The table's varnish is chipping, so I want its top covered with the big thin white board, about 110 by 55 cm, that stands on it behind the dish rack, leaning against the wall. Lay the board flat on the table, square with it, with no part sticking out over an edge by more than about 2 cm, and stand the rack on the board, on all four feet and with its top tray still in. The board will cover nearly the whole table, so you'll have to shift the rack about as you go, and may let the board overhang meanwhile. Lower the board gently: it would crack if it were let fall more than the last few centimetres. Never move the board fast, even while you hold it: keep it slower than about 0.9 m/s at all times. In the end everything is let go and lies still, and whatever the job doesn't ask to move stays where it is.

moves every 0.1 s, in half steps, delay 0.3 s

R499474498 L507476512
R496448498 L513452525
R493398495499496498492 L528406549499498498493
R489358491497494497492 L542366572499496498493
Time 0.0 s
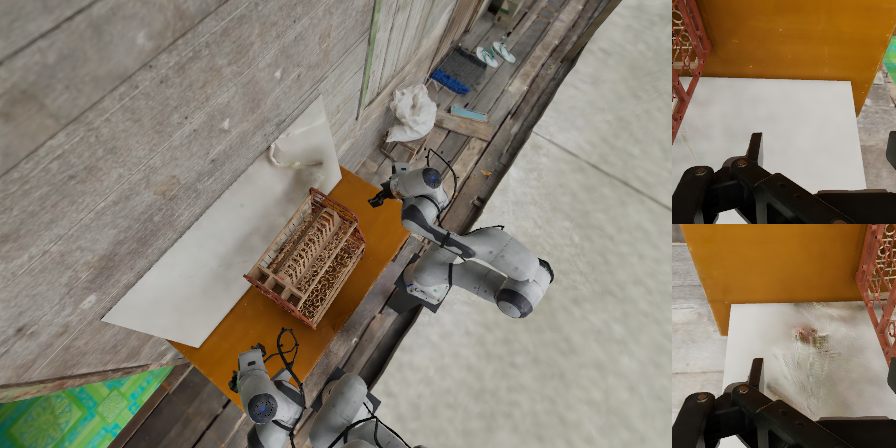C568 R538798400460587529440499420088e649757297 L421799244461587530442502418088e550757165

R464344476497492497487 L553350594497496497488
R435348463496492495494 L556350610496496495494
R393396441493492495493 L564388632498496494492
R362442426492494494500 L569422651496496493500
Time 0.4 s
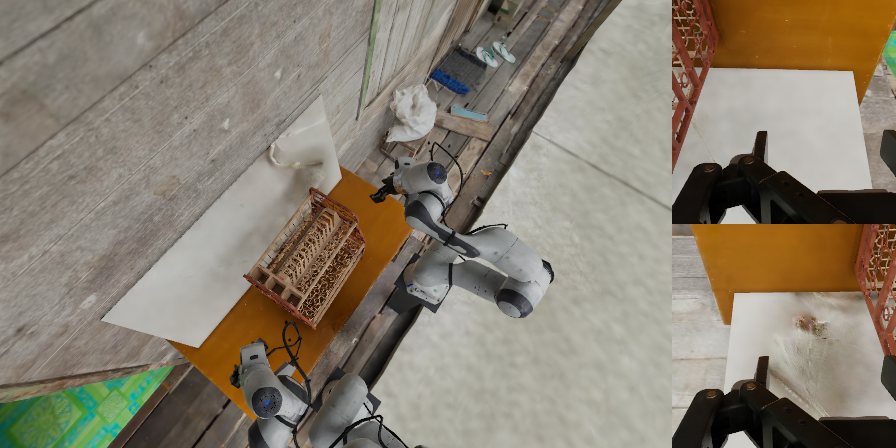C568 R539785400460586530440500420081e648756298 L425787249459586529443501418081e550756166

R344482414491496495500 L575464664496496493500
R340504410491496495500 L581490667496496493500
R363506424490496498500 L571502644496498493500
R386502439492498499500 L558502619499498493500
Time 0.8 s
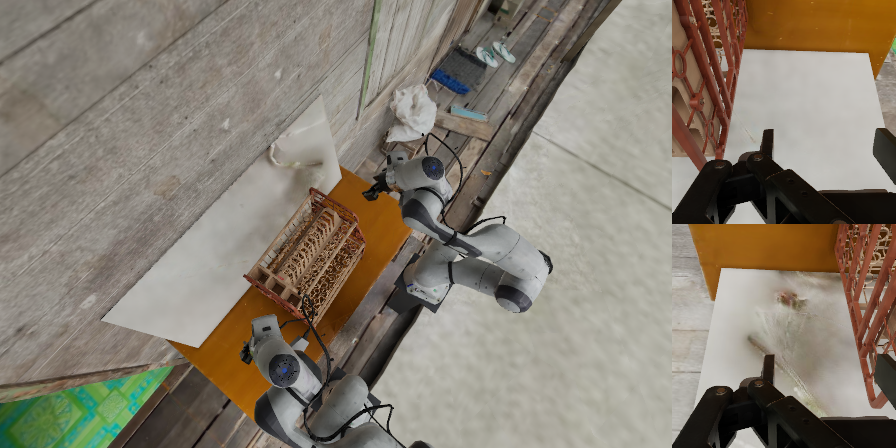C568 R526769391460586530444502417073e644750302 L436770267458586528444499417073e547751171

R425494464491500502500 L533496574502498493500
R455490480493500504500 L516492541502498493500
R475488489494500505500 L507490520503500495500
R482488491494502505500 L505490512
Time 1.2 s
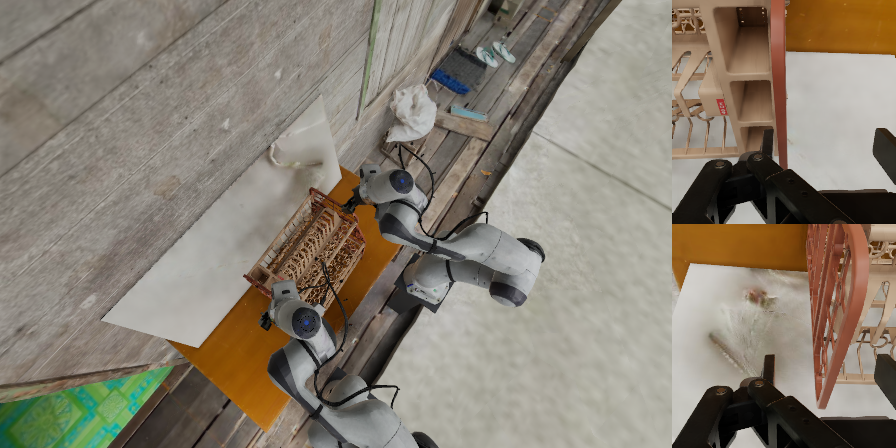C568 R508771380462588528446504416073e637743306 L446771287458588524445497416073e543745178

R484488490494502505500 L505490509
R485490489494502505500 L505492509
R487492490495500504500 L504492507
R489496493 L504496505
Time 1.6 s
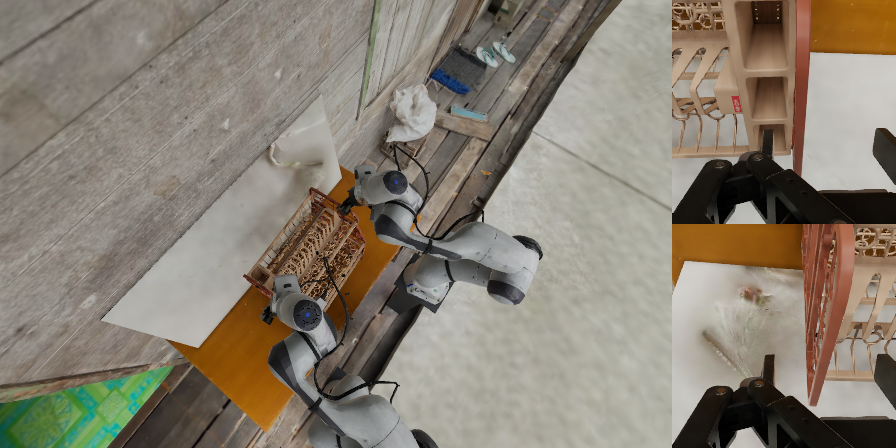C568 R505771379462588528446503416073e634742308 L447771290459588525445498416073e542743179

R493498498
R496500501
hold
hold
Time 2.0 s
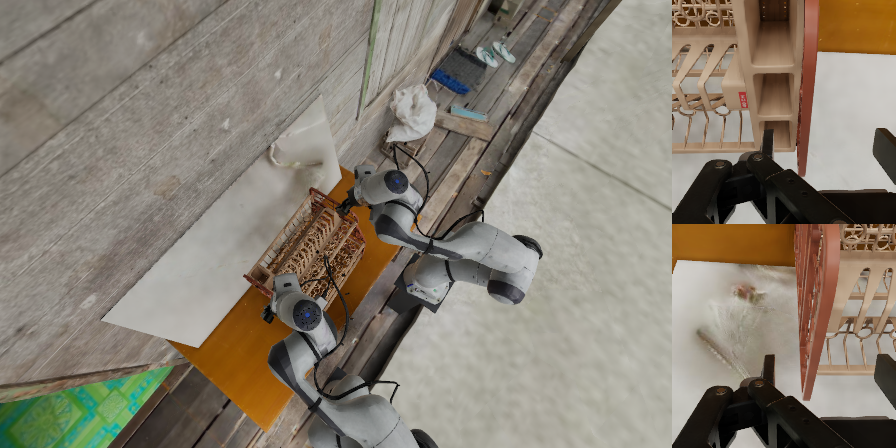C568 R504770378461588526446501416073e634741308 L448770291460588526445500416073e542743180

hold
hold
hold
hold
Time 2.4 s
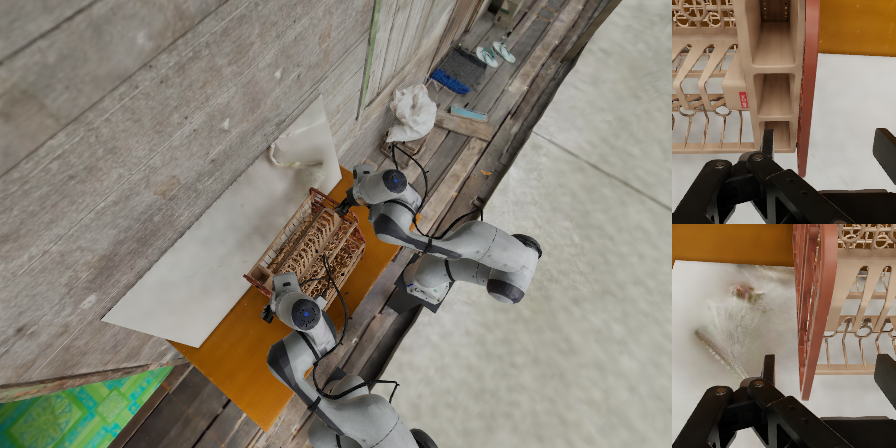C568 R503770378461588526446500416073e634741308 L448770291461588526445500416073e541743180

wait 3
R495514504500500500493 L491514502500500500493
R488528507500500500493 L485530507500500500493
R479550512500502500488 L473550515500500500488
R473570518499502498494 L463568521501500502494
R472574516499502498491 L460570523501500502490
R473570515499502498495 L461566519501500504495
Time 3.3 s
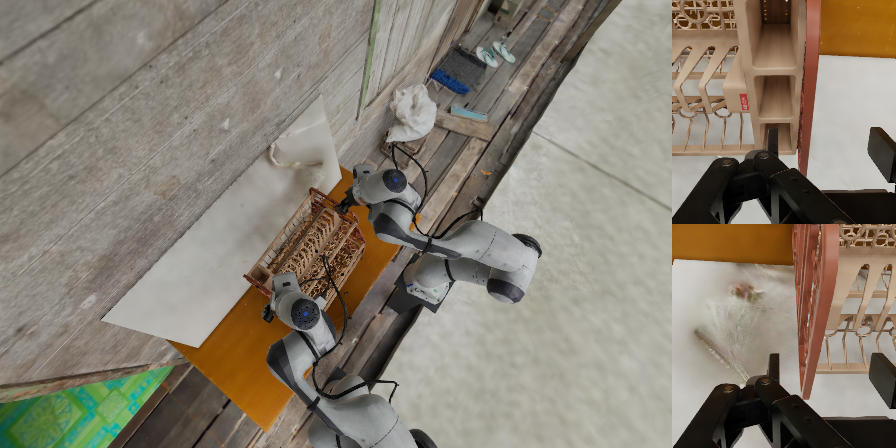C568 R503771379460588526446500416067e633741309 L447771291461589525445500416066e541742180

R478554508500502500494 L469552516501500504494
R484542506 L475538511
R490528501502502499460 L481524505502500506460
R496518498502502499460 L487514503501500507460
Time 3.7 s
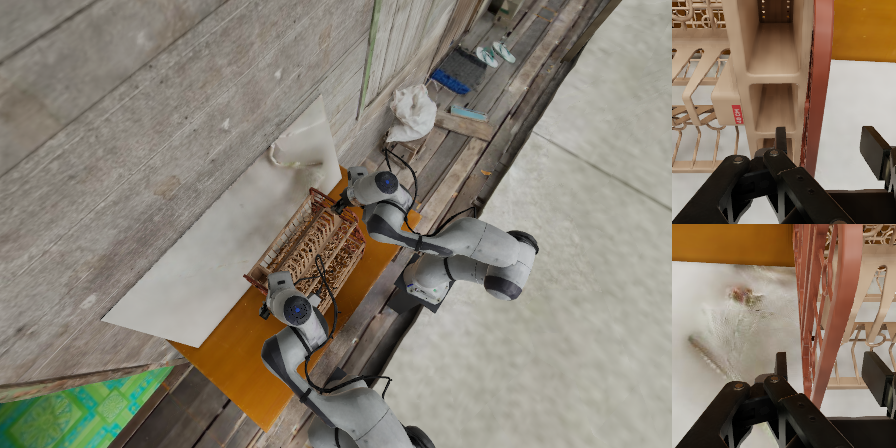C568 R499780382460588525445499416057e631739311 L443780294463589525445501416056e538740182

R499510496502502499460 L488508502501500507460
R500508497502502499461 L490506501501500507460
R500508497502502499478 L490506501501500507475
R502508499502502499485 L490506501501500507485
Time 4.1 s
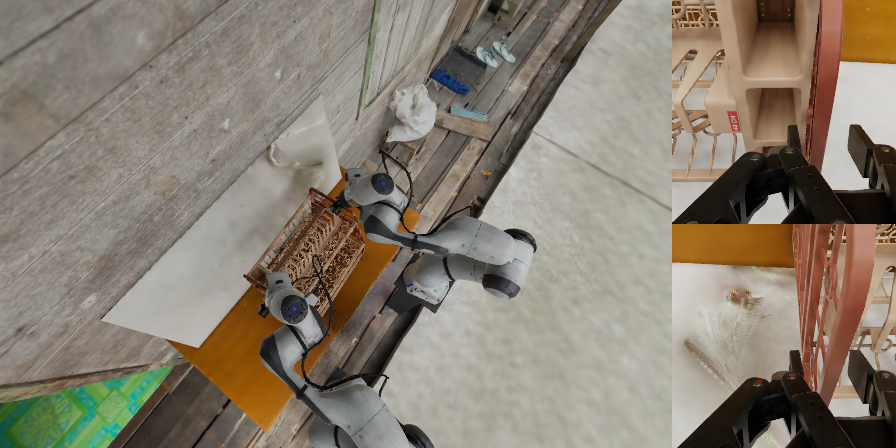C568 R497783383461588525445499416030e629738312 L441784295463590525445501416033e537739183

R503508500502500499494 L492506499501500507493
R503506500502500499494 L492506499500500506493
R503506500502500499494 L493504498500500506493
R503506500 L496504495
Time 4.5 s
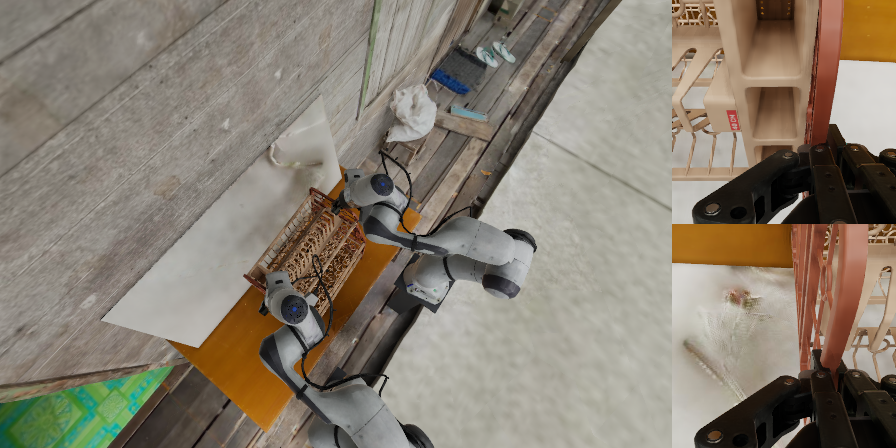C568 R497783382461588525445499416006e629738311 L441784295463589526445501416006e537739183

R503506500 L500504494
R504506499 L500504494
R504506499 L502504493
R504494499 L502492493
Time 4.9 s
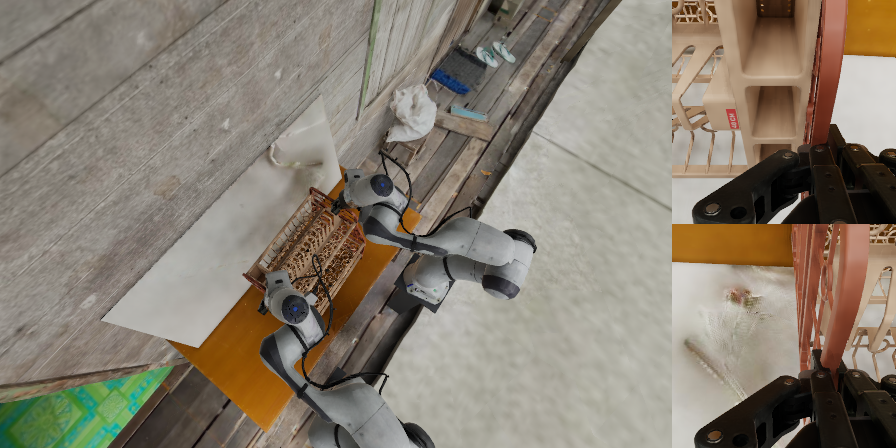C568 R497783382461588526445500417006e629738311 L440784296461588526445501416006e537739184

R504482499 L502480493
R497466487 L493464480
R490450472 L486450465
R474440444 L471438438
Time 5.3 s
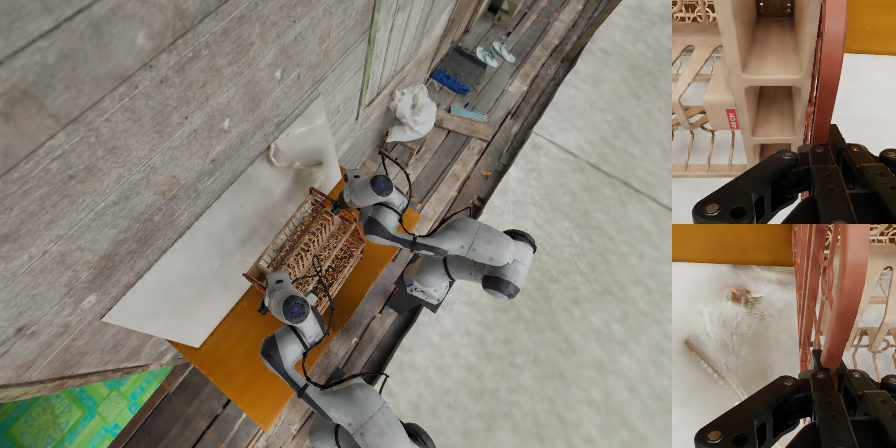C568 R497783382461588526445500417006e629738311 L440784296461588526445501416006e538739184

R460428421 L458426415
R441432396 L442428387
R428440377 L432436369
R421452368 L426448356
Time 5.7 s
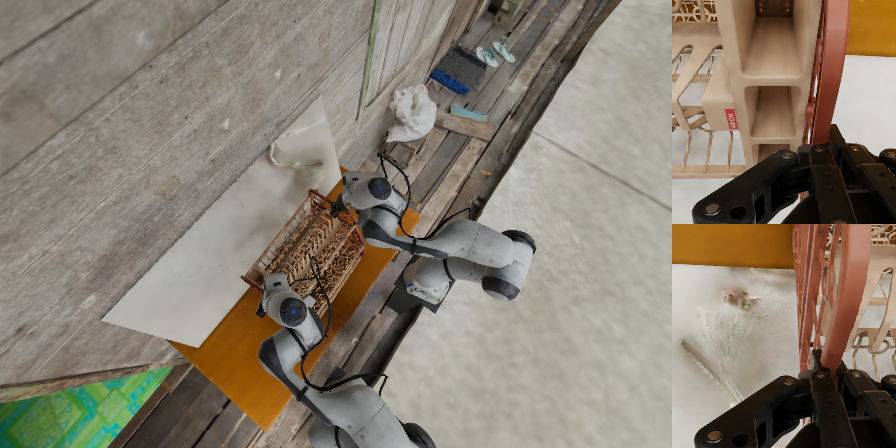C568 R495782378462589526445501417006e628738310 L438783292461589525445500416006e538740183

R415460365497500503494 L426460350503502500493
R415462365 L428466349
R414462366 L429468348
R415460368 L431466349
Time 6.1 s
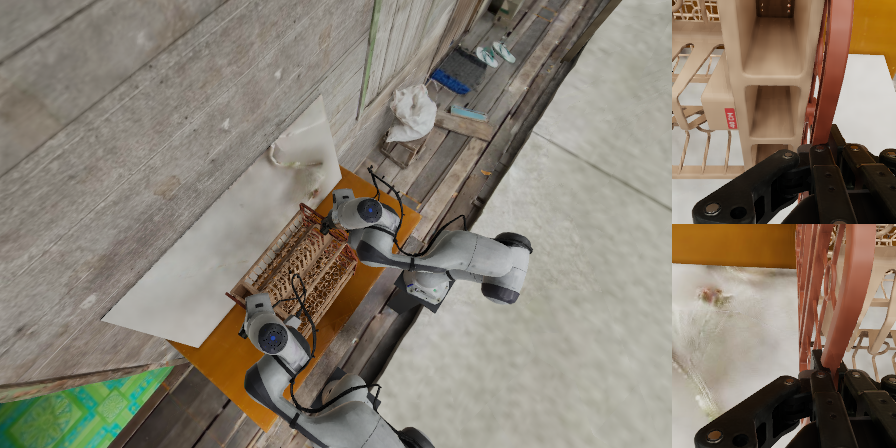C568 R486779359462588528444502417006e626738308 L427778275461589525445499416006e540742179

R415458371 L430466352
R413454375 L429466353
R411452379 L429468356
R408450378 L427466357504502502493
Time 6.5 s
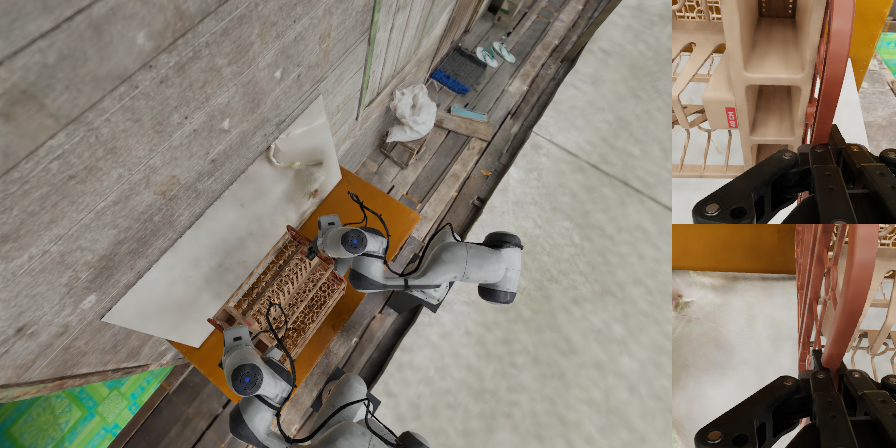C568 R475780337461588527444501417006e620736308 L415778253462589525445499417006e541744176

R407448380 L424462357
R410446390498504501494 L426458369
R412446402 L427458381
R420450421 L432464403
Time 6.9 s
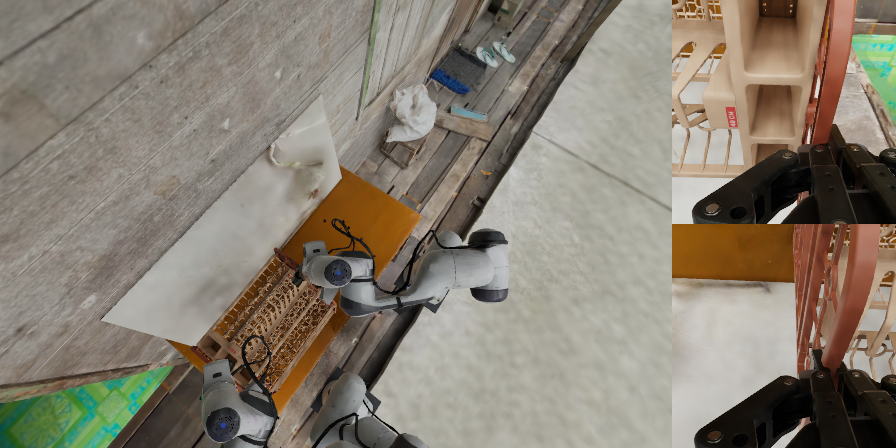C568 R465781315462589526445501417006e610734309 L404779232462589525445500417006e540744174

R426454437 L435470419
R437464456495502504494 L446480439
R446470467495502504494 L453486453
R457476486497502505494 L466492471
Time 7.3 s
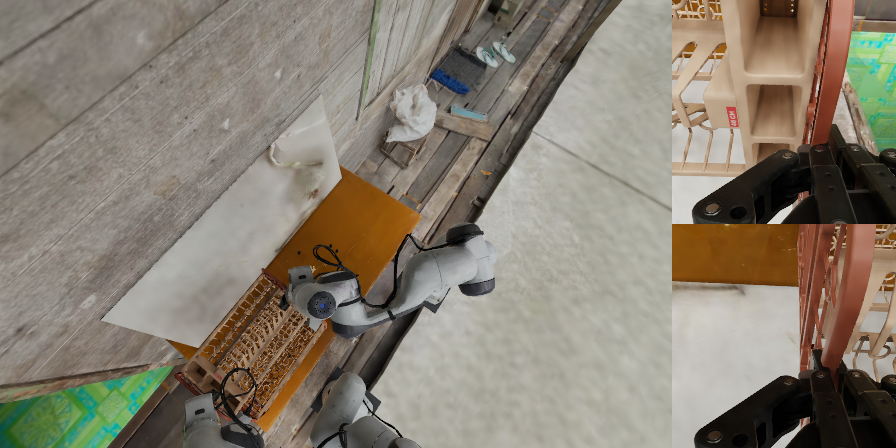C568 R456781298463589528444502417006e596732314 L396779214460588527445501417006e538744172

R467480499497504505494 L473496483
R474480506498504507494 L481496493
R481482508500504506494 L483500496
R484488509501504507494 L486502496
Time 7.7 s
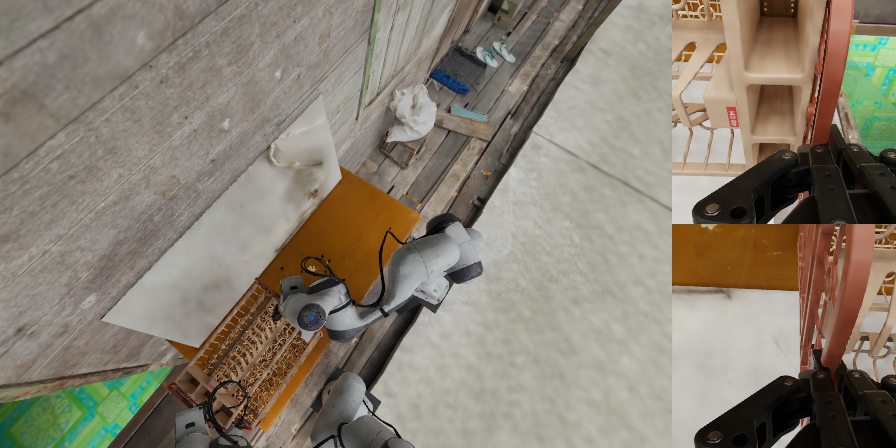C568 R451783291463589527444502417006e586731322 L392781207461588526445501417006e535742172

R484492509501502507494 L488506495
R482496510501502507494 L491508495
R485500510502502506494 L492510494
R486502512 L495510497
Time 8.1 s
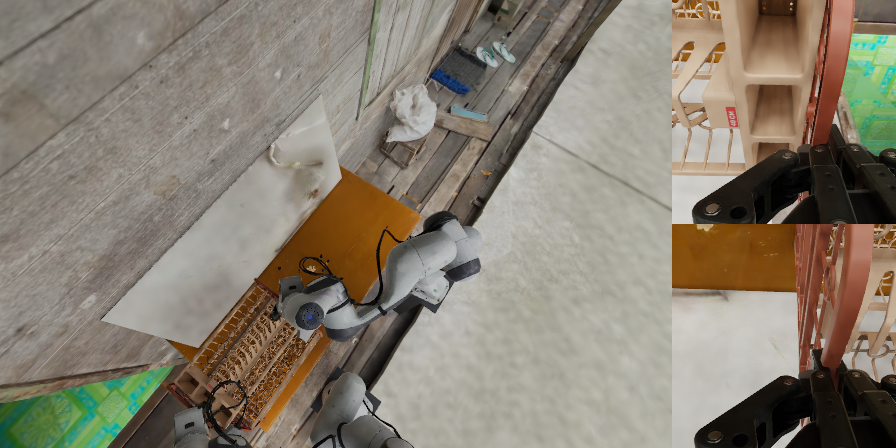C568 R450783291463589526444501417006e585731323 L391782207460588526445500417006e535742172

R488504513 L496510498
R489504515503504503538 L496508498497504497538
R489504515503504503538 L496508498497504497538
R489504515503504503538 L496508498497504497538
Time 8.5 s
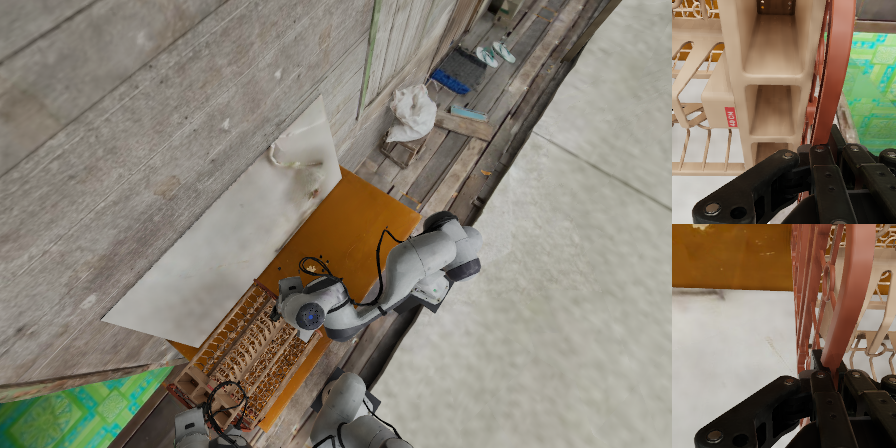C568 R450784290462589525445500417006e585731323 L390783206460588527445500416006e535742172

R485496513502504506525 L495504497499504498527
R482484513501502507512 L491496495499502498515
R483480511502502506500 L491494495
R488482510 L492494494
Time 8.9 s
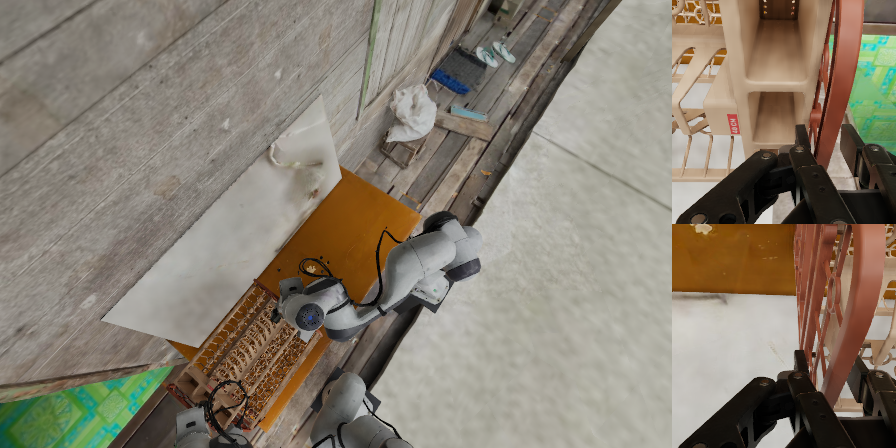C568 R450786291464590526444501417038e585731323 L391785207461588527444500417035e535742172

R491486508 L491494492
R497490503 L492494494
R500496500 L493496495
hold
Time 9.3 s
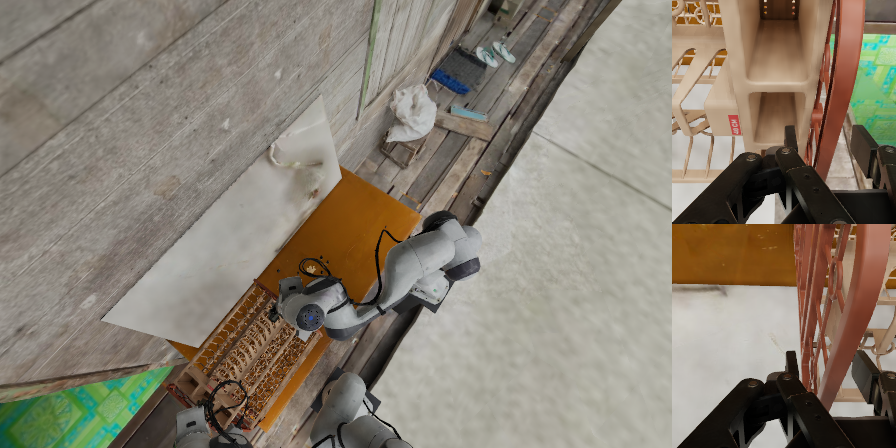C568 R448785292461588527443500418044e584731324 L390785207461588527444500417044e534742172

R506500500
R507500499 L504502499
R506500498 L506502498
R503500497 L504500499
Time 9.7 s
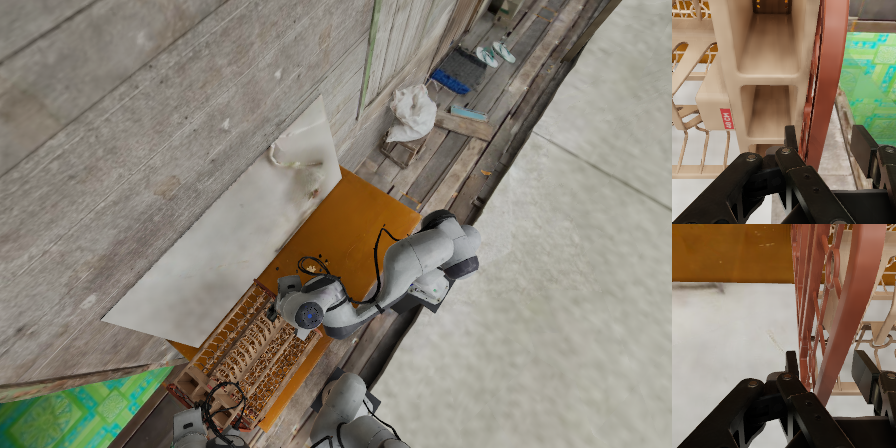C568 R447784292461588526443499418044e584731324 L389784206461588527444500417044e533742172

L504500499
hold
hold
hold
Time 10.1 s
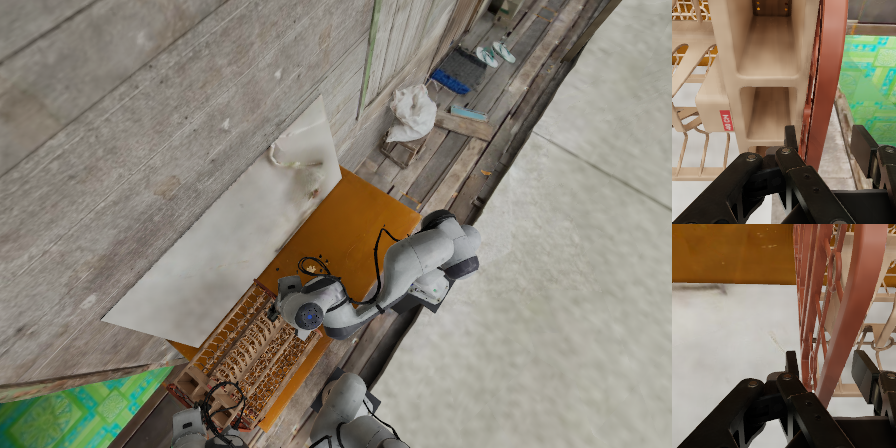C568 R448784292461588527443500418044e584731324 L389784206462589526444500417044e533741172

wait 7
R504478499500500500506 L504484499
R507456496500500500506 L506470498
R513416494498500501517 L507440496501500502510
R519384492497500500512 L509418498501502502510
R537398534487508500516 L511400504501502502518
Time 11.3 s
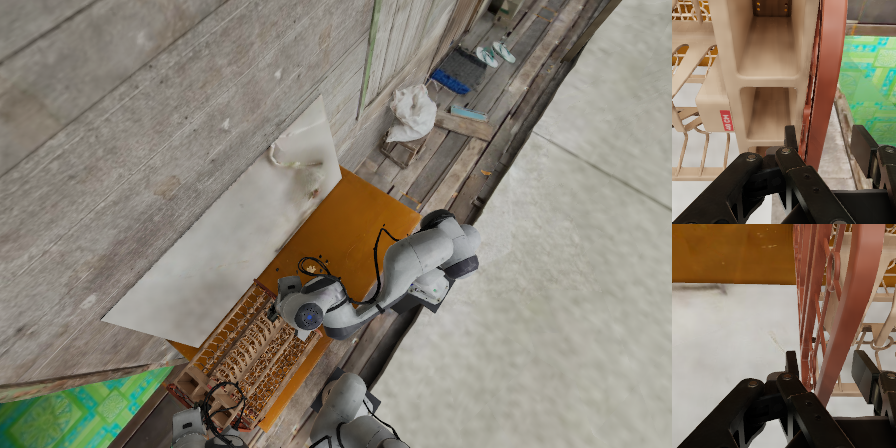C568 R448783292461588527443500418047e583731325 L389784206462589526444500417044e533741172

R553424576477514498506 L511394509501504502509
R564470629470524499505 L503396526498512501514
R577498663471532503500 L497400539497520503507
R584522672470536504500 L487420556493530504508
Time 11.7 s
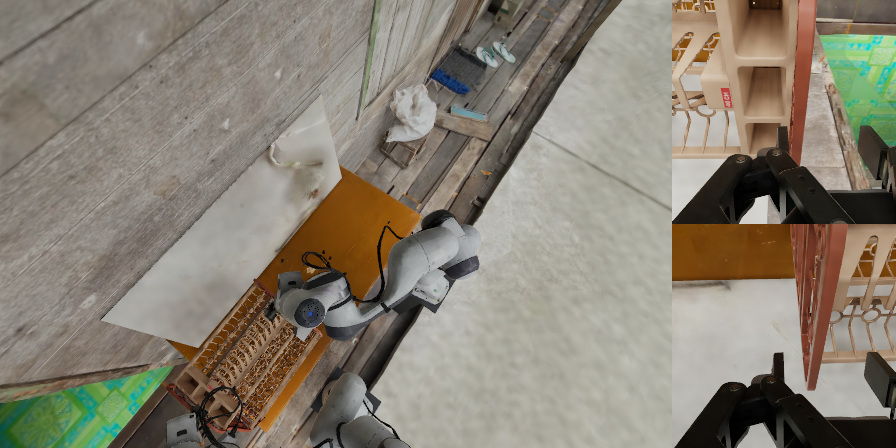C568 R450770293463590524440496420063e585731324 L390773204461589525444499417058e532741172

R583534670468538509500 L474440566490534503500
R581540667465538511500 L465462571487538503500
R578540664463538512500 L460476573486538502500
R577538663462538511500 L458484572486538502500
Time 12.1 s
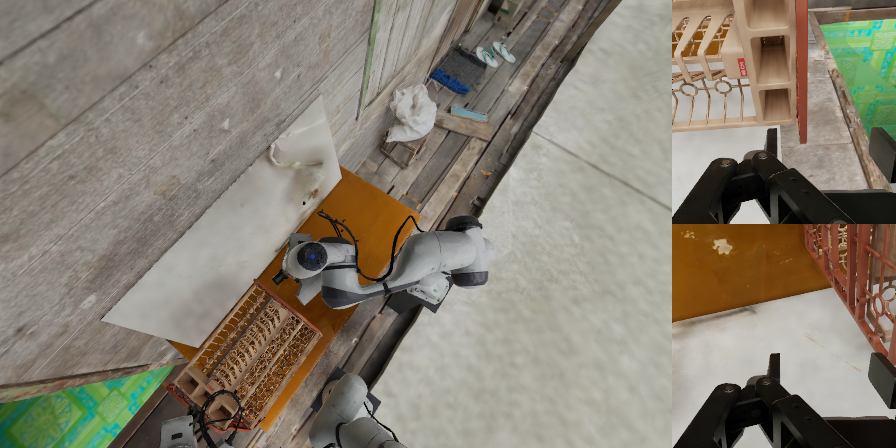C568 R459769316470595513427486433066e596731318 L392759206461588527436495423069e530741171

R575534661461538512500 L460488570486538502500
R571532659462536514500 L461490569486540502500
R570528661460536515500 L463490568486540502500
R570526661460538515500 L463488568487540503500
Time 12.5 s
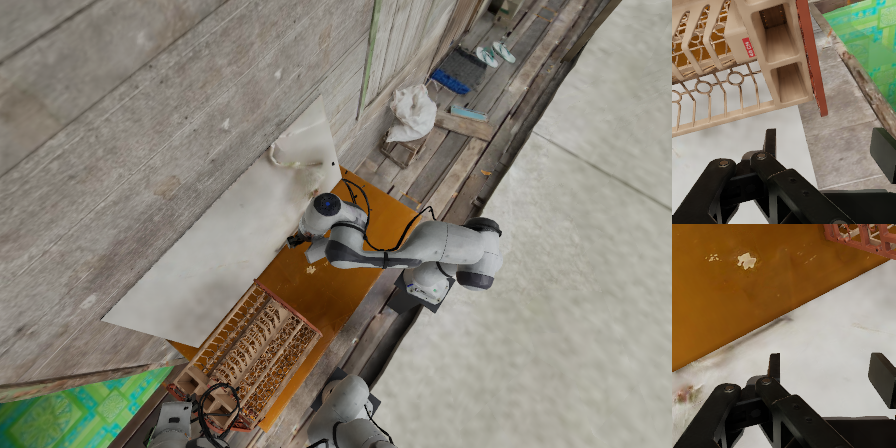C568 R469776343472596501414476454066e604731317 L389755215463589526423487437070e523738172

R568524662460538515500 L463488568487538503500
R566524659461538512500 L463488568487538503500
R559524660458538512500 L463490571487540503500
R553522662458538512500 L463490571487540503500
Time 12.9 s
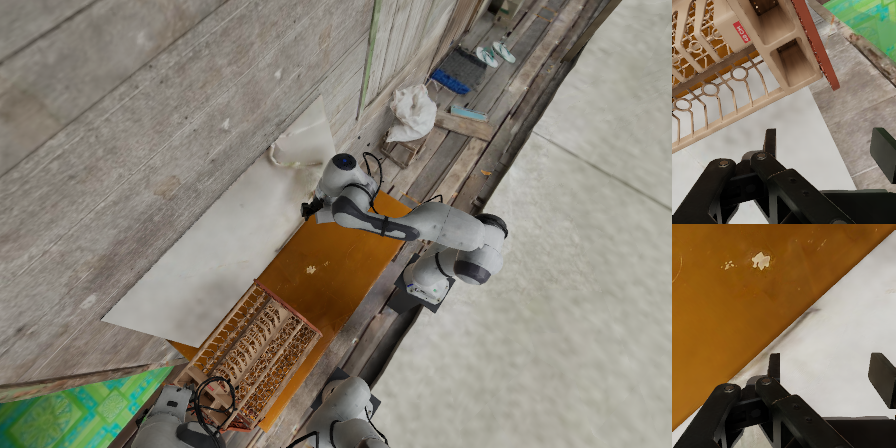C568 R480783369470595488408468479066e606730321 L385754223466591526413480455070e516735174

R548522666456536513500 L464490572487540503500
R545516669458536515500 L464490572487540503500
R542510674458536515500 L465488574487538503500
R541508677458538515500 L464488575487538503500
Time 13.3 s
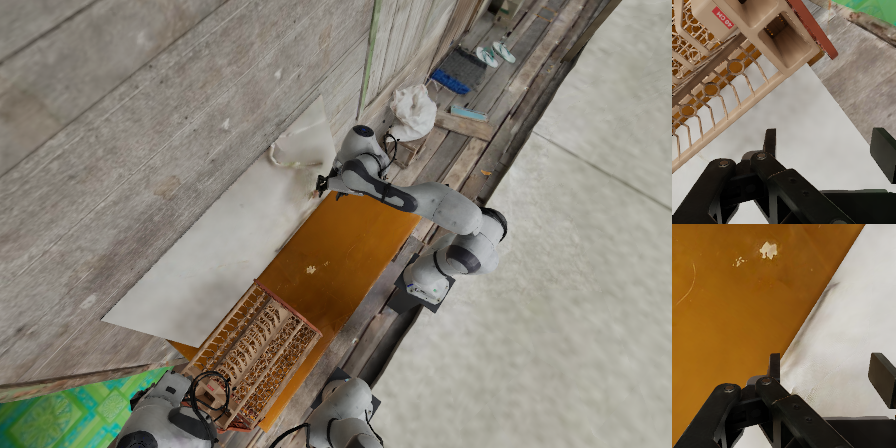C568 R492790394467591476406467506066e603729328 L382752231468592525407474475070e510733177

R538506679460538515500 L465490576487540500500
R538506682460540515500 L465490576487540500500
R539504684460540515500 L465490576488540502500
R540502688459542513500 L463490578487540503500
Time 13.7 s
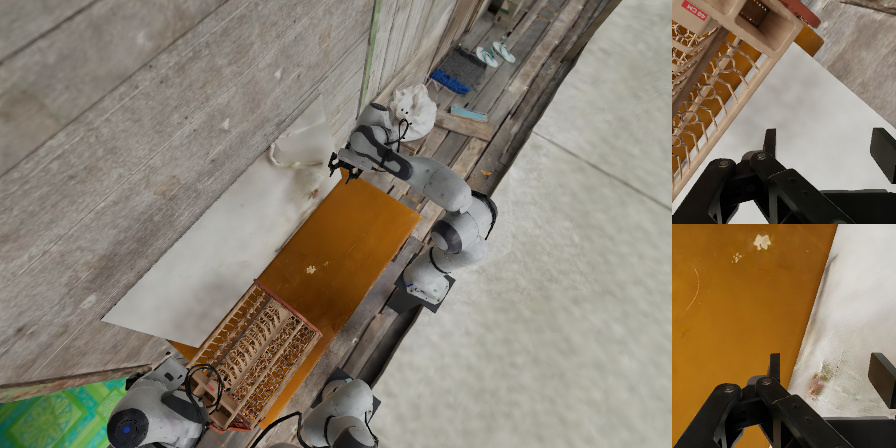C568 R502798418461585465409471531066e595730343 L379751238470593523405470496070e504732181

R542500692459544513500 L466490578487540503500
R535500698461544512500 L466490578487538503500
R531502701461544512500 L466490578487538503500
R498508700462544514500 L465490579487538503505
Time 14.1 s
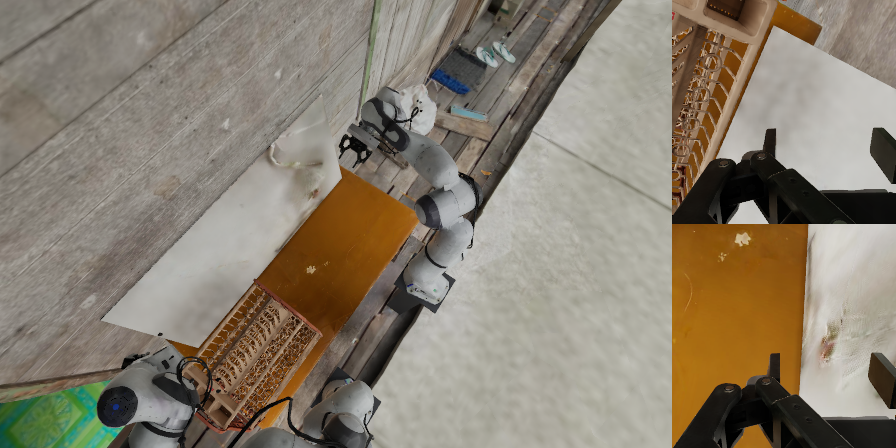C568 R510804443453576456418480554066e588735363 L375750246472594521407468518070e497730188

R469514696463544512500 L465490579487540503505
R432514659473534512500 L467492572488536502505
R407508623482524513500 L469492568490532503500
R406490587490518513500 L472494557491524502500
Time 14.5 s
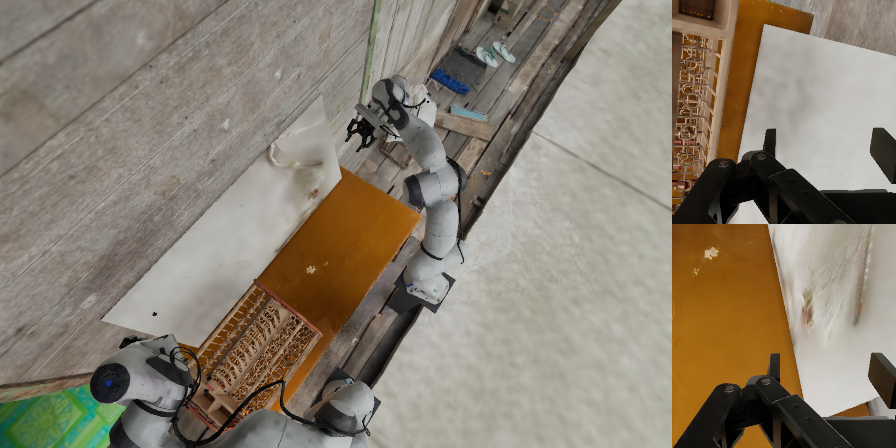C568 R515811468442566452432494573066e583749385 L372748254474595519413468538072e492730196

R422470568496514514500 L477496551494520502500
R457454554500512516500 L484500540497512500500
R483442545503512516500 L487502532502508499500
R501440538503510516500 L491502526503506497500
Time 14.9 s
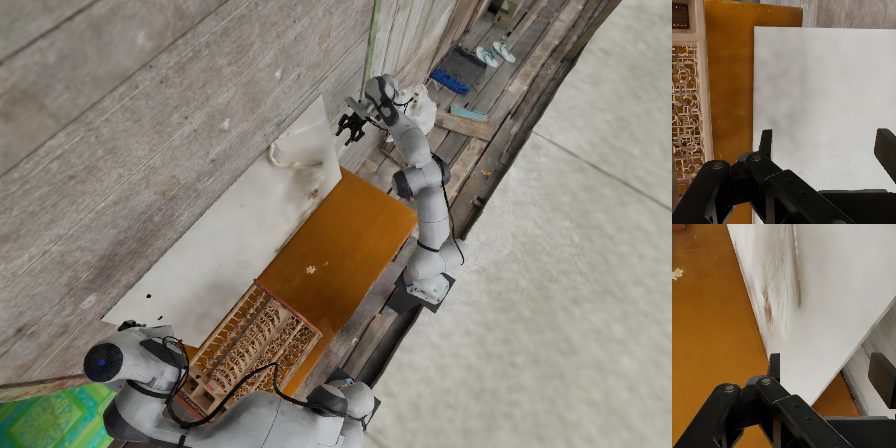C568 R502821482438561450440505580066e578768401 L369747261475595517421469553075e487730204

R507438533503510516500 L492504525
R509440532503510516500 L494504524
R509444532503510516500 L492506525
R510452528502508514500 L492506522
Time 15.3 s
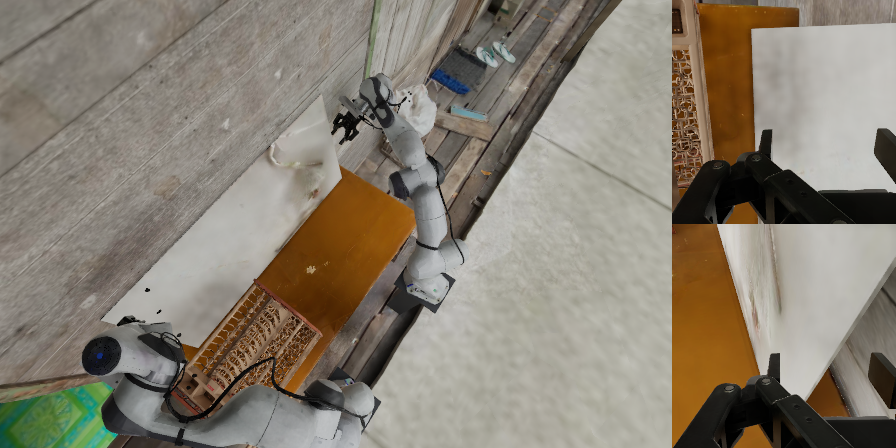C568 R497822484438561451441505581066e577774405 L368746262475595516423470556075e486730207

R508466519501506510500 L492504515
R502482509500502506500 L496502508
R496494498
R491502495 L503498497
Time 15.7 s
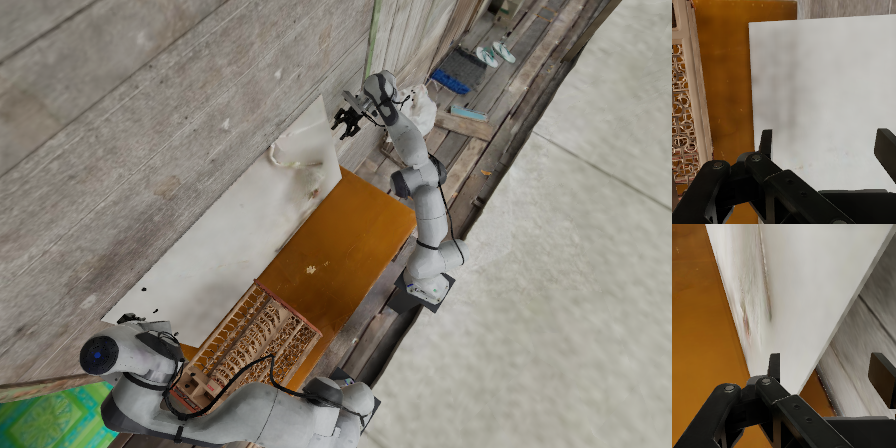C568 R499816488433559454444501583066e578774405 L367747264476595518423470556075e485731208

R493504495 L503498495
R496506498 L503498497
R500506500 L504500499
R500504500 L504500499
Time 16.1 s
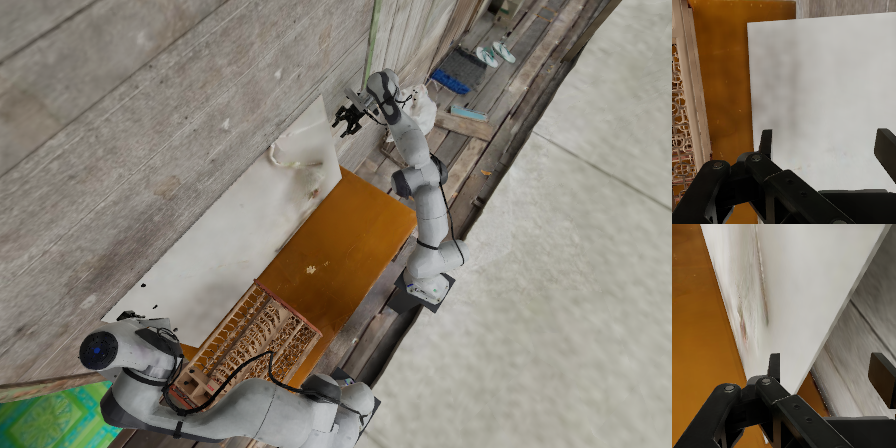C568 R499814488432557454444500583066e579775405 L367747265476595518423470557075e484731209

L504500499
L504500499
L504500499
L504500499
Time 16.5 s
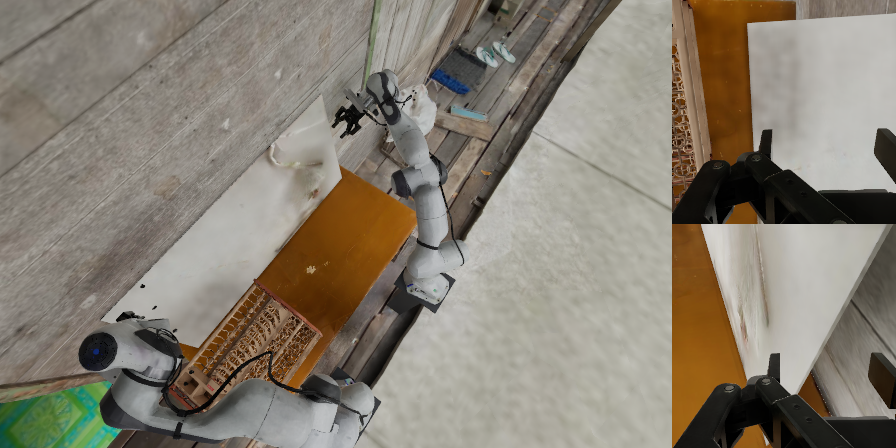C568 R498814488432557454444501583066e579775405 L367747265476595518423470557075e484731209

R492500496502500499492 L504500499
R485502492502500499492 L504500499
R470502483502502499485 L504500499
R459502477502502499492
R458500475502504499489
R461498473500504500495
R474494475500504500494 L503502500
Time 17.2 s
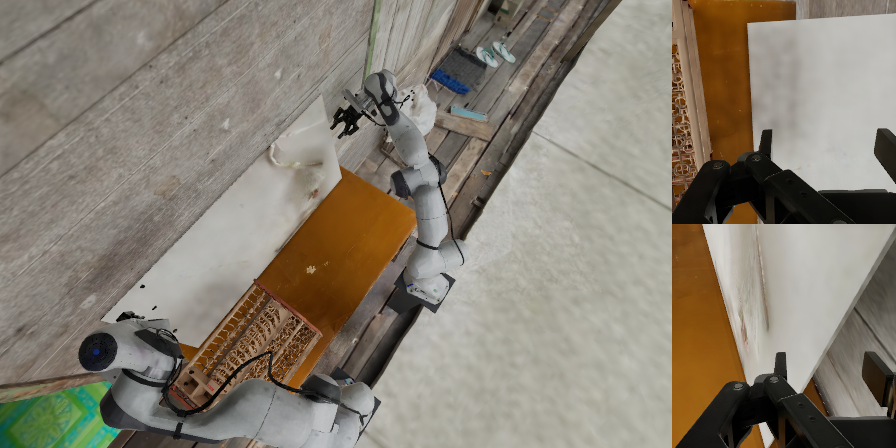C568 R496814487432557453443500582055e578775405 L367747265476595518423470557075e484731209

R483492480 L501504502
R494492487500506500460 L501504502
R499492490500506500460 L501504502
R504492492500504500460
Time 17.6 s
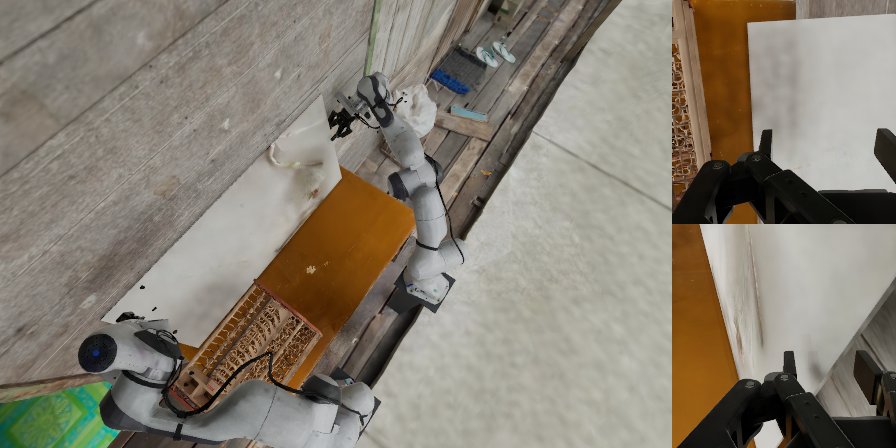C568 R489815484433557453443500582046e575774404 L367746265476595518423470556075e484731209

R504494492500504500472
R503494495500504500482
R503494495501504502482
R502496496501504502482
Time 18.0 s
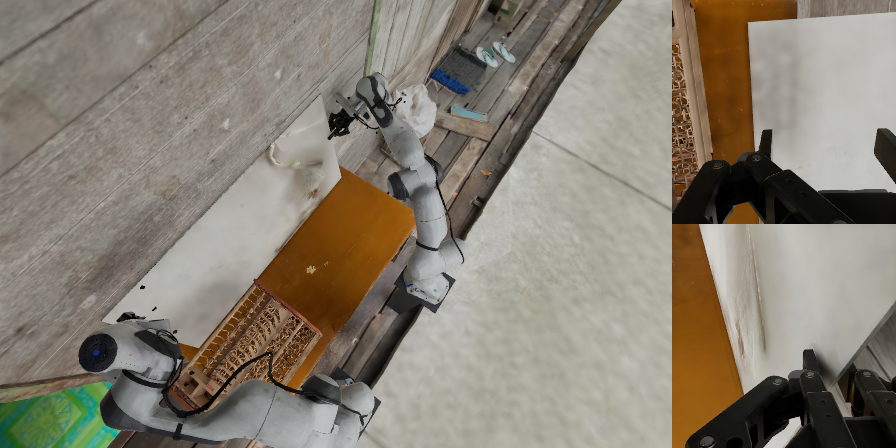C568 R488815483433557453443501582018e575772403 L367747265476595518423470557075e484731209

R500496497
hold
hold
hold
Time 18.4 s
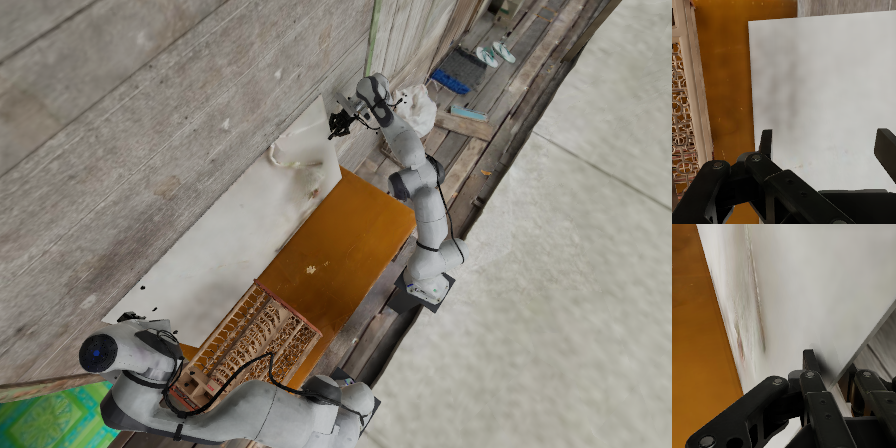C568 R489815483432557454444501583019e575770401 L367747265476595518423470557075e484731209

R499504498
R500508497
R508506494501494502490
R514504488503492503490
